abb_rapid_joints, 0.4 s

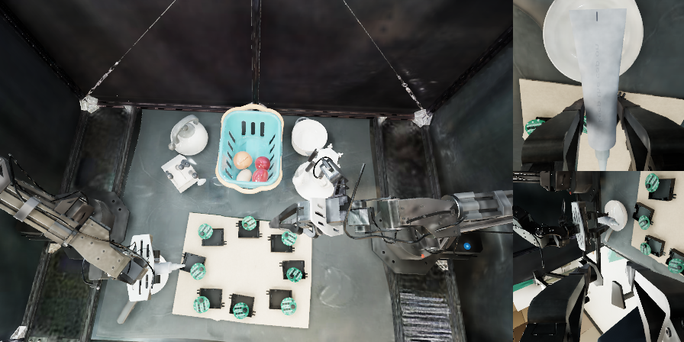R joints 8 -25 24 -13 38 105, -35 -68 336, 0 82 -57, 0 -57 -82, 33. L joints -30 -13 43 2 60 142, -123 236 101, 0 -4 -100, 99 14 -1, 29. Camera -149 -20 959, 34 1 -94, 4 -100 1
T_ROB_R: MoveAbsJ [8.4,-25.4,23.6,-12.6,37.6,105.2], vmax, fine, tool0;
T_ROB_R: g_MoveTo 33.0;
T_ROB_L: MoveAbsJ [-29.7,-12.6,42.7,2.0,59.6,142.2], vmax, fine, tool0;
T_ROB_L: g_MoveTo 28.6;

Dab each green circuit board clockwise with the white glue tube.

T_ROB_R: g_MoveTo 31.8;
T_ROB_L: MoveAbsJ [-26.8,-15.0,40.3,3.3,58.1,125.8], vmax, fine, tool0;
T_ROB_L: g_MoveTo 12.3;
